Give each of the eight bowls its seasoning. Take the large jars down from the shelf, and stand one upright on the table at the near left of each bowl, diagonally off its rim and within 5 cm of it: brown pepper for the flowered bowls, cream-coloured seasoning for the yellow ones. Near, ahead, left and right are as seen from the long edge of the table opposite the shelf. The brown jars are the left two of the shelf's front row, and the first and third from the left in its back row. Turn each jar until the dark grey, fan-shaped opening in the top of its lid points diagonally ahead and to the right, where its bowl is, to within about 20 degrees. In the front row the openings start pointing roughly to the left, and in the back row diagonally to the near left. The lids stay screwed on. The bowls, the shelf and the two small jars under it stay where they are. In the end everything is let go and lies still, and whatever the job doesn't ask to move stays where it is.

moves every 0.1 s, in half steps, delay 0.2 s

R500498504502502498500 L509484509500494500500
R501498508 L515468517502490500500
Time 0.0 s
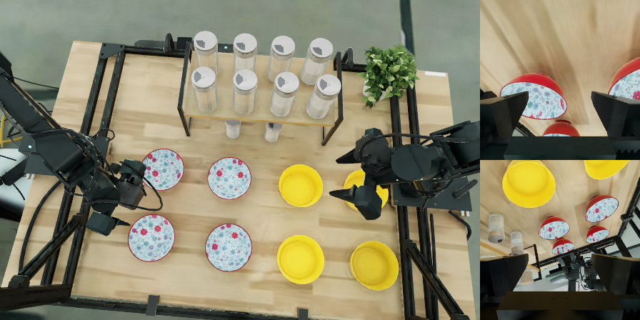C571 R552672300429570506467475409080 L438714289535590476537511592080

R501498512504506496500 L527452534504482500500
R503496516503508494500 L534448547504476502500
R504494520503510492500 L543438563506470501500
R504494522503510492500 L546434570506468501500
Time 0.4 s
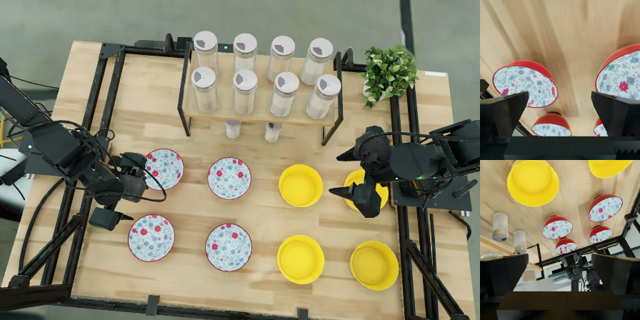C571 R552672301431572509464477409080 L442707293537591480528510596080

R504494522505510492500 L549430580506466501500
R506492524507510489500 L550428588508464503500
R506492526507512489500 L550426594508462503500
R506492526505512490500 L550426596506462501500
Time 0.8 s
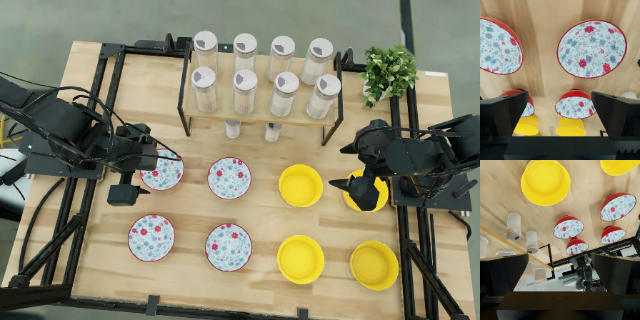C571 R553670305436575516457483411080 L452694308539592493505506600080

R504494524505512490500 L548428598504464500500
R504492524507512489500 L548430598504464502500
R506492524507510491500 L544436595504468502500
R506494524505510492500 L542438591504470500500
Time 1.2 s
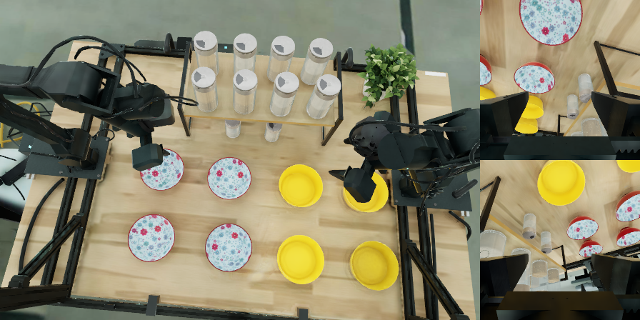C571 R555669310444579524449490414080 L462679327538592507479502598080

R504494520503508492500 L537450581502474498500
R504494518503508492500 L536454573502478498500
R503496514503506494500 L529464558502482498500
R503498510504506496500 L524472546502486498500
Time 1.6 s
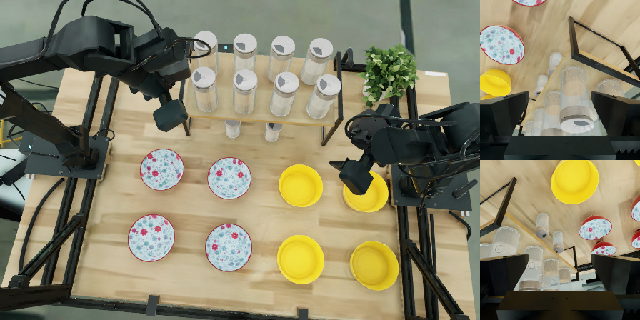C571 R556667315450581531444497417080 L471667344536592516460500591080

R503498506 L512486523502494500500
L505498508
hold
hold
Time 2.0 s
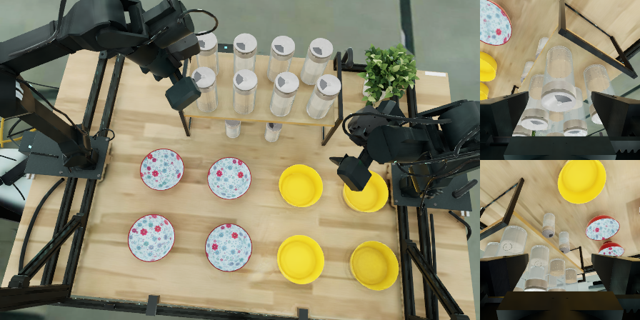C571 R556667316453582534441500419080 L475663352536591519453500588080

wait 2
L513510509
L525522514
L534532519
L538536519
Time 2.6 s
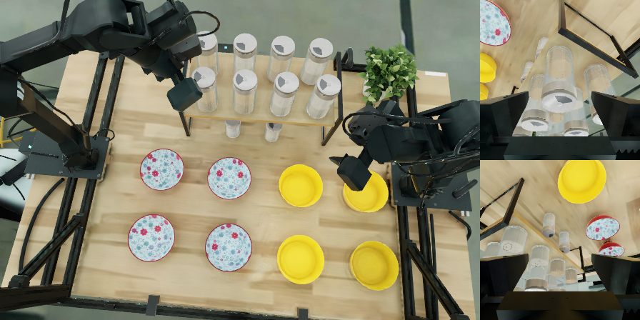C571 R556667316453582534441500419080 L475664352536591519453500588080

L534530517
L527524514
L517516509500500498460
L508508505500500498460
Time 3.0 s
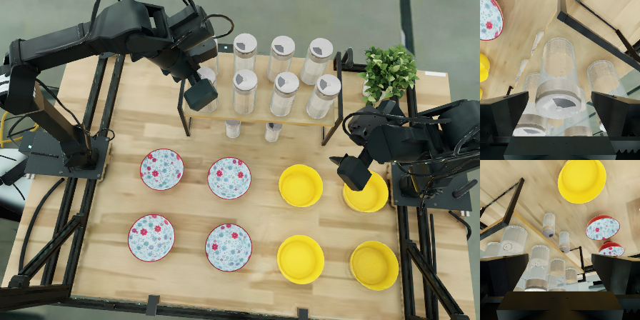C571 R556667317453582534441500419080 L483671356535591520453499588080

L504504502500500500460
L502502502500500500460
L502500500500500500460
L500500500500500500460
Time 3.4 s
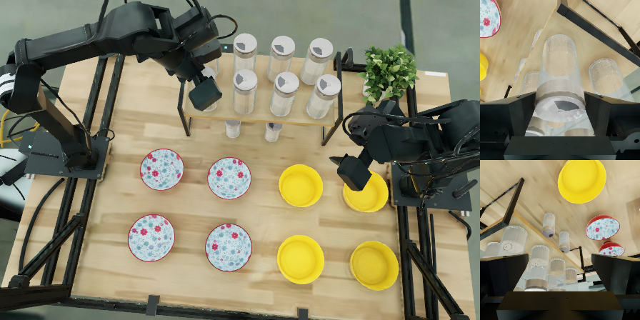C571 R556667317453582534441500419080 L485672357536591519453500588056

L500494500
L500492500500502500490
L500480500500506500490
L500472500500510500490
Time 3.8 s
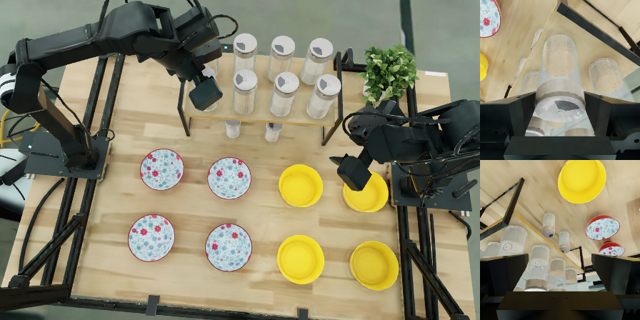C571 R556667317453582534441500419080 L485672357536591519453500588056

L500470500500512500490
L500472498500510500490
L502484498500506500490
L500494500
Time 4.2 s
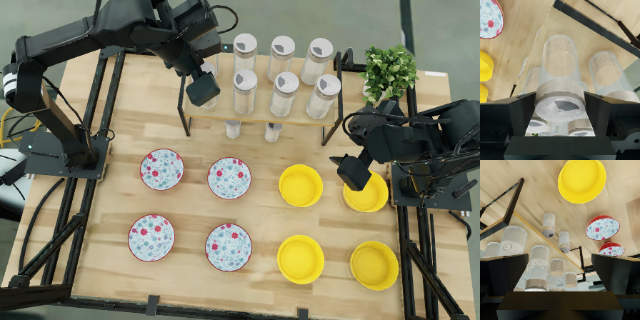C571 R556667317453582534441500419080 L485667357537592517459500591056

hold
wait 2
R500500504500502498500 L501496484500512498490
R501500510498504496500 L499492470502524498490
R503502516496506494500 L500492450502540500490
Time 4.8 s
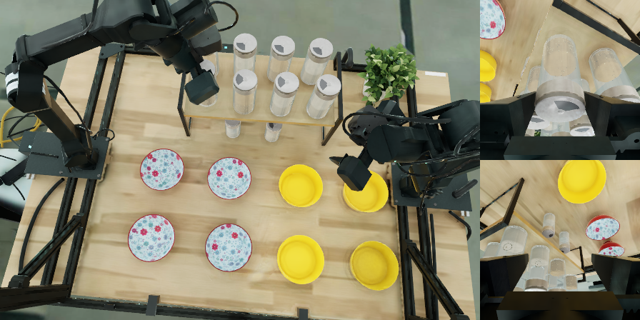C571 R556667317453582534441500419080 L485666357537592516461500592056

R506504520496508494500 L499492440502548500490
R506504526496510494500 L494498428500558500490
R507502530495510492500 L493502420502564500490
R507504532493512491500 L491512416502572500490
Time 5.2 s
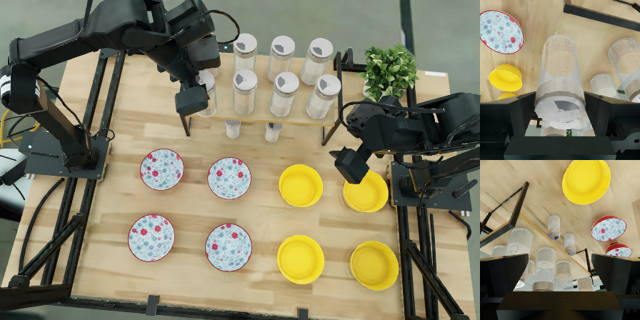C571 R557667320458584534437500423080 L485665347540591505489499599056

R507504532493512491500 L489518413502576500490
R505504534493514491500 L486528409502580502490
R507504536493514493500 L486536409502582500490
R507504536491514493500 L484542411502582500490
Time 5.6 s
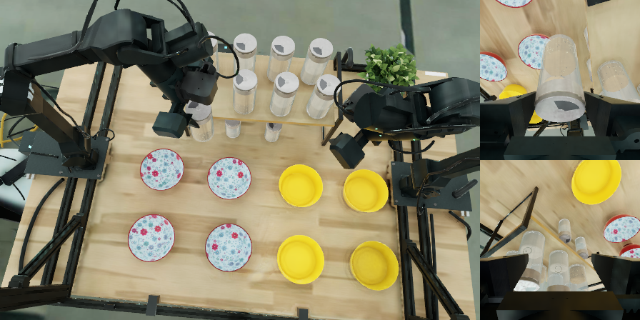C571 R558667326465587534431500428080 L483667332539591487532499595056

R507504536491512493500 L483548415502582500490
R505504536491512493500 L483554421502580500490
R503504536491512493500 L483556423500578500490
R503504532491512493500 L486556431502572500490
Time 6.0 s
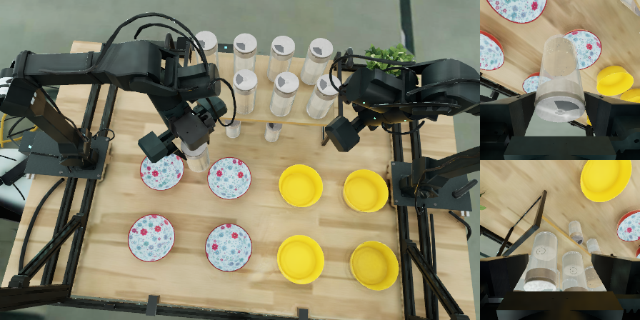C571 R560668334474591531424500436080 L478676312524591467582499557056

R503504530491510493500 L487556437502568500490
R500504528494508495500 L491552447500560500490
R496502526494508497500 L492550455500552500490
R494502521496506498500 L499542468500540500490
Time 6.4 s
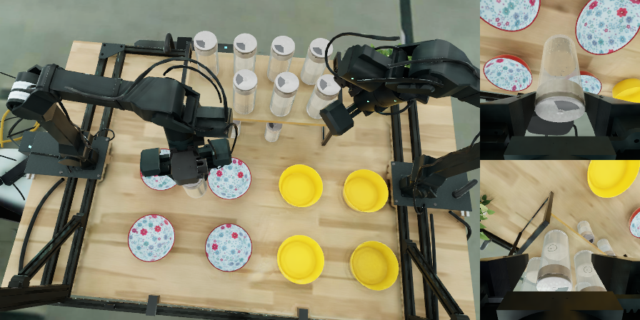C571 R561669339480594528419500441080 L476686300507592460599499516056

R495502516496504498500 L504536478502532500490
R499504508 L503520490500516500490
L502506496
hold
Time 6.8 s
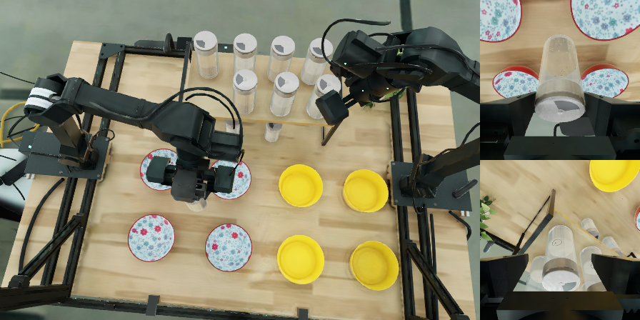C571 R560669344482595526416500445080 L475695294494591460599500485056

hold
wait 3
R491508511 L500512500500506500490
R484516523 L500526500500512500490
R479526532 L498540500502516500490
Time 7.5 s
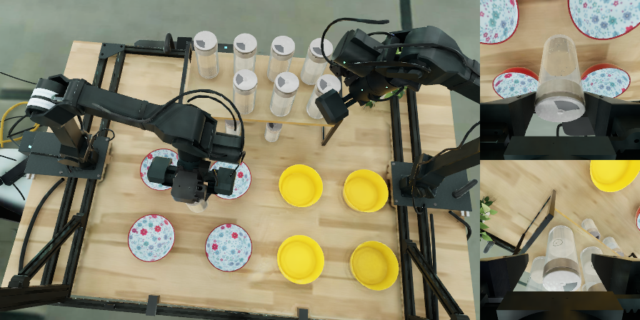C571 R560670344483595526416500445080 L475696293494591460599499483056

R475528536 L498546502502518500490
R479524532 L500540500500516500490
R484520523 L500532500500514500490
R491512515502500500460 L498524500500510502490
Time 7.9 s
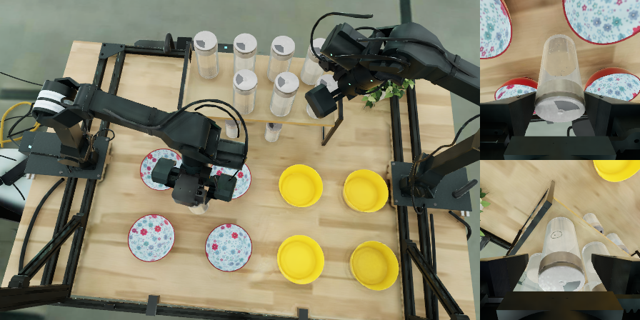C571 R556674351483595525416499445080 L475704293489591461596499472056

R493508509502500500460 L498518500502506500490
R496504504500500500460 L498512502502504500524
R500504502500500500460 L500506502500502500524
R498502502500500500460 L498502500500500502521
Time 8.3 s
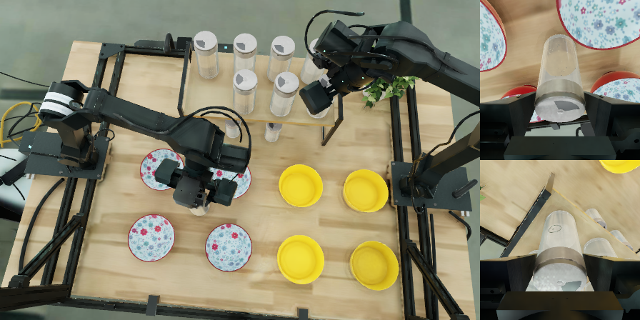C571 R554676353483595526416500445056 L475708293487591462594499467057

R500502500500500500460 L500502500500500502505
R500496500500498500490 L498494502500496502500
R500492500 L500486504500492500500
R498480500500492500490 L501472506500486500500
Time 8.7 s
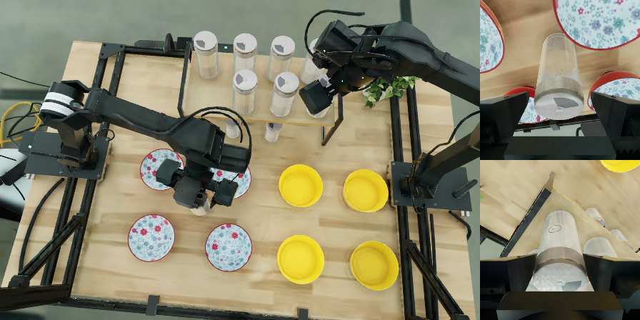C571 R554676354482595526416499445056 L475708293488591461594498466079

R498472500500490500490 L501462508500480500500
R500472500500488500490 L503462510500480500500
R500474500500490500490 L501464508500482502500
R500482500502494500490 L500480504500490502500
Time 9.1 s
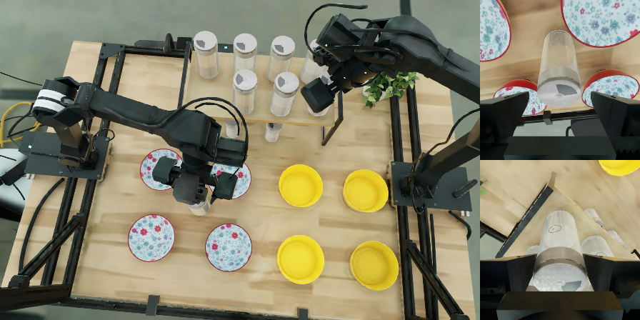C571 R554674353482595525419500441056 L476703294491591460597498474079

R498492502 L498494502
R498498502 L498504500
hold
hold
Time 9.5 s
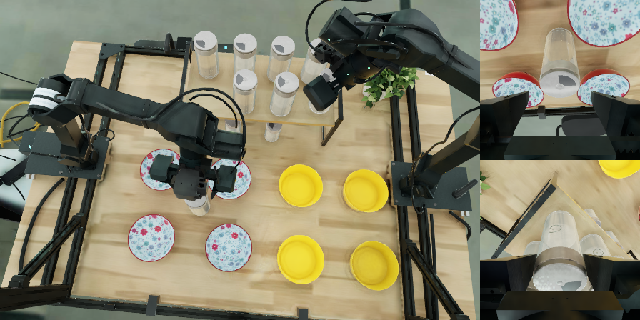C571 R554670353481595524422500438056 L476698295494591460599499483079

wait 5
R497500490500490500490 L501494506500494500500
R490496479500478500490 L503490512500488500500
R485496465500464500490 L506484520502480500500
R482494459500456500490 L508480523502474500500
R486496451500446500490 L509476529502468500500
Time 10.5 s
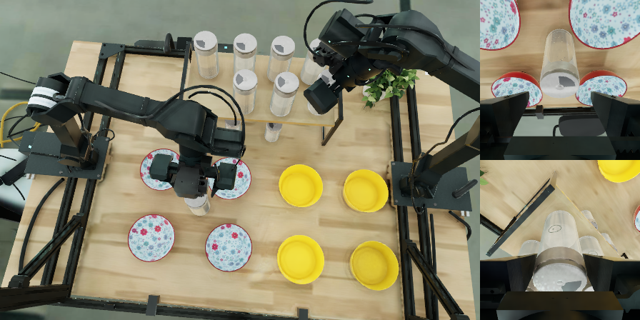C571 R552670351478595523428500431056 L476697297495591460599500488079

R485496445502440500490 L509472531502464500500
R491500439502432500490 L511470535500458500500
R496504434502428498490 L513468537500454500500
R502512430502424498490 L514464543500450500500
